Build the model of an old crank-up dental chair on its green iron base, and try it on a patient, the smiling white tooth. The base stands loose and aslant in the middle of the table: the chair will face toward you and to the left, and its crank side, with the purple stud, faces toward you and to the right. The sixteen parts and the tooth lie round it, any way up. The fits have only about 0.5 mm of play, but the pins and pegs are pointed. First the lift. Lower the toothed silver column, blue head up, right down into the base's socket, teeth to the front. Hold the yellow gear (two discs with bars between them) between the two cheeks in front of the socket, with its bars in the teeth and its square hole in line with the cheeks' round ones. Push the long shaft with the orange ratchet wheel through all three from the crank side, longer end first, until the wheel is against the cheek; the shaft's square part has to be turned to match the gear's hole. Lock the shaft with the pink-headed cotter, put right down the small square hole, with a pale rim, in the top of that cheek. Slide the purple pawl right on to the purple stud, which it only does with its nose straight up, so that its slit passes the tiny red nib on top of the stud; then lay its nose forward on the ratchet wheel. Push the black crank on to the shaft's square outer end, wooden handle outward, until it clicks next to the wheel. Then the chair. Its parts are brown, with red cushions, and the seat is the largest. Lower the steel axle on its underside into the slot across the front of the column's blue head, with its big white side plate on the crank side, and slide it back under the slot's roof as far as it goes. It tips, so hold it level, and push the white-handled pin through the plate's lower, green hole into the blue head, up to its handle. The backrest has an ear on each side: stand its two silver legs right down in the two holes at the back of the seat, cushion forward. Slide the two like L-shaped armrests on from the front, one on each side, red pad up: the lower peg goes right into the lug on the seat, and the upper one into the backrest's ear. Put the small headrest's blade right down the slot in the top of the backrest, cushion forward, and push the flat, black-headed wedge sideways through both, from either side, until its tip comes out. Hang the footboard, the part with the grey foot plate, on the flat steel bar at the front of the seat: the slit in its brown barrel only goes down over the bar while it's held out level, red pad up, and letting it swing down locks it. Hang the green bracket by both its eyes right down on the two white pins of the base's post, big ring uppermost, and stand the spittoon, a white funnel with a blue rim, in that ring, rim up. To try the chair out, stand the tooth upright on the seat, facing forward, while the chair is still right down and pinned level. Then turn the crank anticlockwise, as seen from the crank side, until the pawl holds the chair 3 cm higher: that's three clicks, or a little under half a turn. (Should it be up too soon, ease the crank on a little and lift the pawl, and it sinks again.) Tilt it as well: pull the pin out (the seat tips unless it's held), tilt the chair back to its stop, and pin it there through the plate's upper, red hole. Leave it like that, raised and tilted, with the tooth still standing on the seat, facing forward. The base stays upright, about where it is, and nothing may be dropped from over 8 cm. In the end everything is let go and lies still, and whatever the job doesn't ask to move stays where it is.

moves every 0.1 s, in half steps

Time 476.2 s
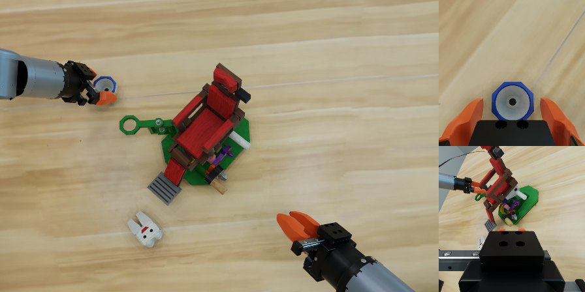C573 R523647268449559563416448481018 L439684336540585534434501575063

L502508500
L500504500498500500469
L500502498498500500469
L500500500500500500482
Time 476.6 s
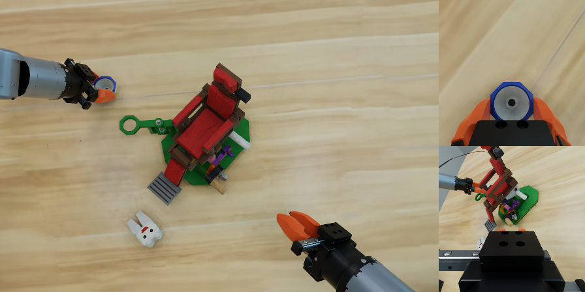C573 R523647268449559563416448481018 L439685336540586533434502575045

L500500500500500500487
L500500500500500500487
L500500500500500500487
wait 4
L500488500
L500476500
L499466504
